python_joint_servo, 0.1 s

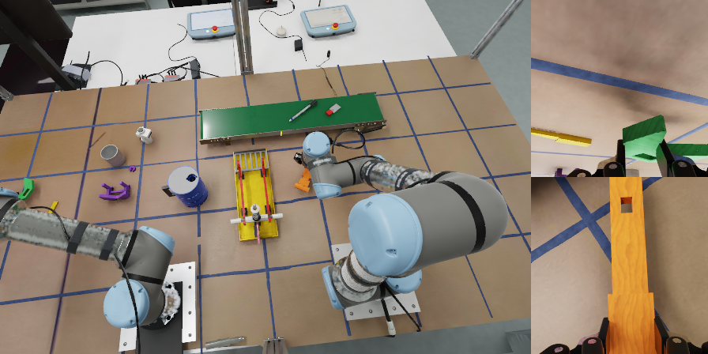R joints 97 -83 136 -157 -98 39, 434 -229 46, 22 -14 -97, -53 -85 0, 38. L joints -17 -148 -47 -111 61 -31, 443 945 51, 30 -64 -71, 91 42 1, 30. Camera -36 -11 1019, 42 -3 -91, -11 -99 -2
right.servo_j([1.690, -1.441, 2.374, -2.740, -1.713, 0.687])
right.gripper.move(0.038)
left.servo_j([-0.300, -2.581, -0.826, -1.945, 1.067, -0.540])
left.gripper.move(0.030)

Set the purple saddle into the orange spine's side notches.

right.servo_j([1.717, -1.492, 2.368, -2.697, -1.690, 0.593])
right.gripper.move(0.000)
left.gripper.move(0.000)
